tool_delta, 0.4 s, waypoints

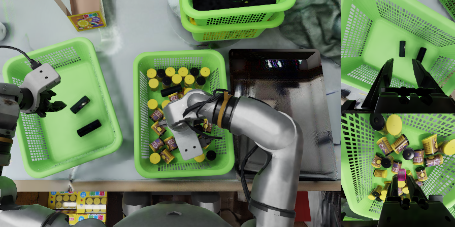R 38 628 99, 10 99 3, -94 11 -33, 18. L -290 592 161, 24 94 24, 71 -1 -70, 39. Camera 708, 1 98 21, 100 -1 0

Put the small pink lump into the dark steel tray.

R552368473499500503496 L500500500500500500499
